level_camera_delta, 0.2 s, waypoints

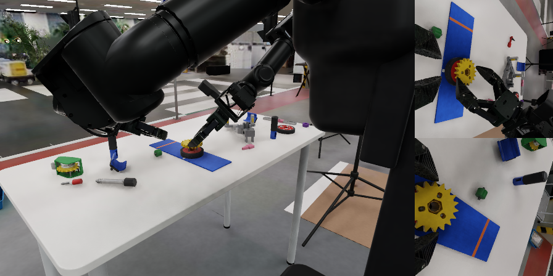R -59 357 932, -68 72 17, 22 -1 97, 78. L -145 289 827, 50 52 69, 82 -2 -58, 29. Camera 403, 0 34 94, 100 0 0

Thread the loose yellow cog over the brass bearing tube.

R501508500500500500458 L500500500500500500501
